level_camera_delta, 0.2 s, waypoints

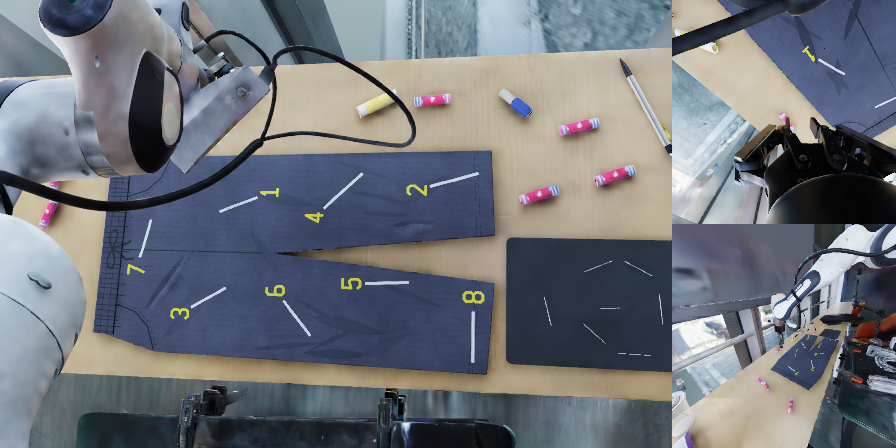R -310 788 296, -2 100 4, -72 1 -70, 36. Camera 850, -17 97 18, 99 17 0

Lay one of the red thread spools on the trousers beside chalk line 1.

R501514527499451496499
